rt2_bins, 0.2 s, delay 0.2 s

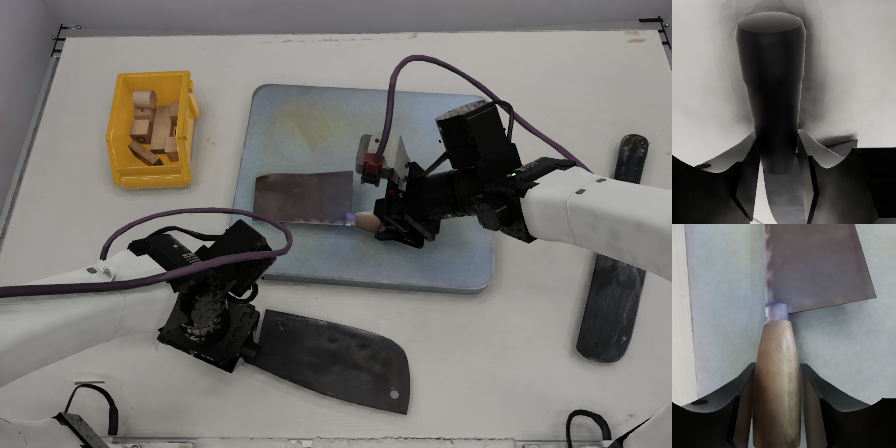R 323 -42 68, 16 76 -63, 98 -20 1, 35. L 160 162 17, 4 13 -99, 93 -37 -1, 31. Camera 1 8 736, 43 3 -90, 1 -100 -3

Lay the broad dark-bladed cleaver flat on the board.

0 128 128 128 128 127 128 255 128 128 128 128 128 128 255
